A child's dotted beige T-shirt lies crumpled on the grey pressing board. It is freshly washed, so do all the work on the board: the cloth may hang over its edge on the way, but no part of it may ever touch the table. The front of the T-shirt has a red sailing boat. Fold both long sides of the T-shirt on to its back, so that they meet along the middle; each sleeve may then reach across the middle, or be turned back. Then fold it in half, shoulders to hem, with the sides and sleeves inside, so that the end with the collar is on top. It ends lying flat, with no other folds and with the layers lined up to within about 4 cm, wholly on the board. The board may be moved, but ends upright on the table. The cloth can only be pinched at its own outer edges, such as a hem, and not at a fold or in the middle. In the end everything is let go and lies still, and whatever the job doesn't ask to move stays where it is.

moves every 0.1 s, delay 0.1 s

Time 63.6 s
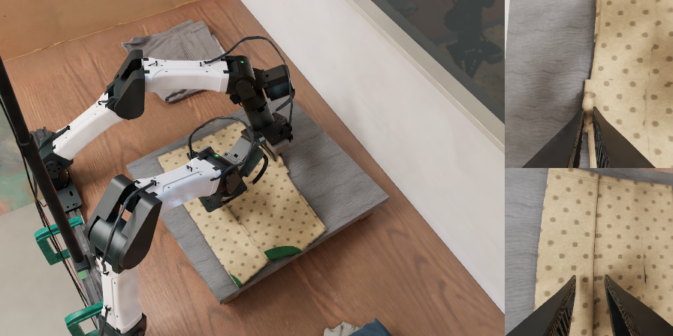C553 R477783447484586548584486553039 L514786473535586464416511447012

hold
hold
R501487496
R502474493
R514472482499501503500
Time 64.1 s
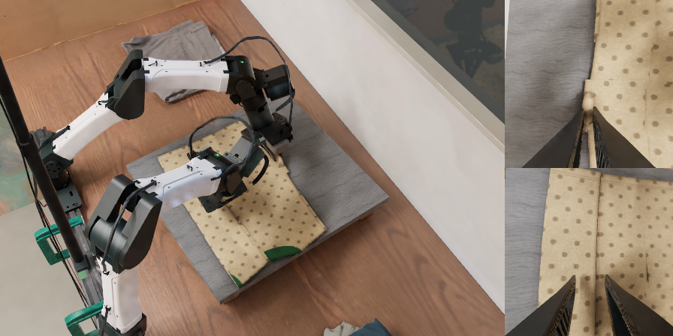C553 R477781445482587545585490552039 L514786473535586464416511447012

R524474472498502505500
R527487470498502506500
R523501475498500506500
R511508487499497504500
R503505495501496502500
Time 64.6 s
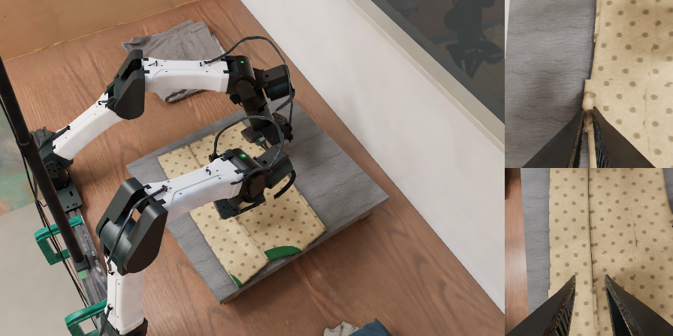C553 R487777433476588542589502546039 L514786473535586464416511447012

R499499501502496499500
R498497502502497499500
R499498501501497499500
R499498501
hold
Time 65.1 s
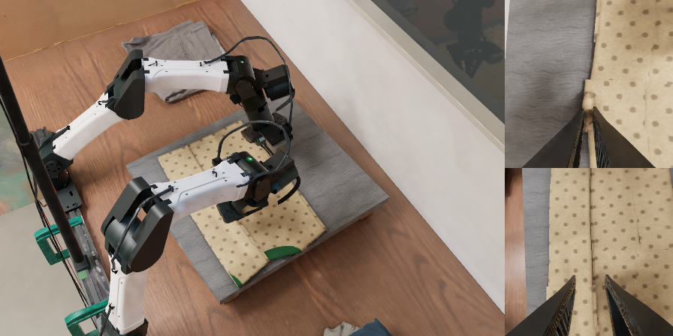C553 R487777433475587542587501549039 L514786473535586464416511447012

hold
hold
hold
R497508502
R495515505
